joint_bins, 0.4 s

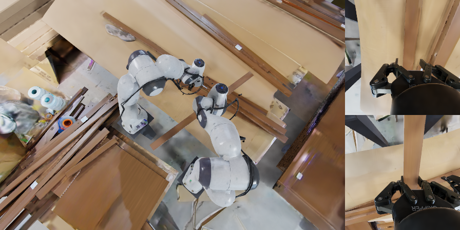R joints -19 -5 56 -140 10 136 40, 371 -40 504, -4 2 -100, 20 98 1, 49. L joints -36 17 16 -134 -10 150 66, 487 164 401, -1 0 -100, 98 19 -1, 76. Camera -43 -77 1602, 19 16 -97, 66 -75 0

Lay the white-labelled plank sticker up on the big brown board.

154 106 121 112 149 126 125 26 133 139 122 130 123 137 131 219
